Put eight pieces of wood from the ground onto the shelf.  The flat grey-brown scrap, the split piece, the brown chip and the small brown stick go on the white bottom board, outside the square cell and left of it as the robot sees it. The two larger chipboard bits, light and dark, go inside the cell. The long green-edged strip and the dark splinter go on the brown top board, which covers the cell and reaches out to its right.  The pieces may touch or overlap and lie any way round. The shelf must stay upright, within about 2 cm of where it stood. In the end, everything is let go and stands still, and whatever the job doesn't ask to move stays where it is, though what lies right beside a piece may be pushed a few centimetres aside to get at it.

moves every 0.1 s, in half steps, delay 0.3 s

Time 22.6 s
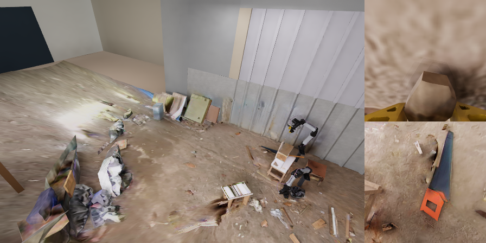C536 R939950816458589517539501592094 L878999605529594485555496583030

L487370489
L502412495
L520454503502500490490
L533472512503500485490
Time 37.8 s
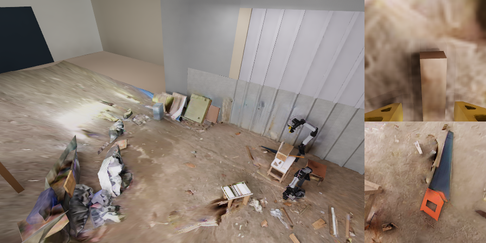C536 R939950816458589517539501592094 L870999604500600500440500420037

L494506494497498504463
L494506494497498504463
L494506492496500505484
L494506492496500505486
L494506492496500505486
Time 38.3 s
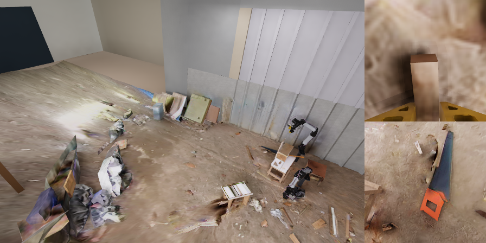C536 R939950816458589517539501592094 L871999604501600500440500420015

L494506492497500504486
L494490492
L494476492
L494446492
L494418492
L491378491
L479348486496500505490
L477376487496502505490
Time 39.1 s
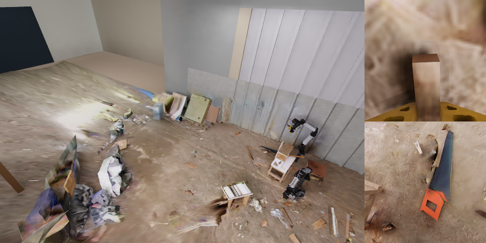C536 R939950816458589517539501592094 L872999604500600500440500420015

L488420495
L506464506
L519480515504500491490
L515480512503500494490
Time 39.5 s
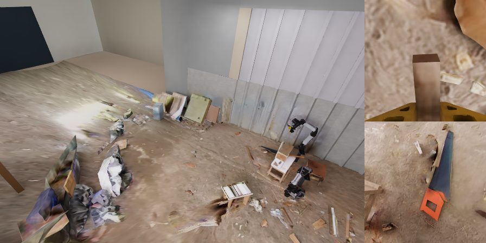C536 R939950816458589517539501592094 L868999602496600497441495420015

L508480507
L496478497
L487478493
L487486493
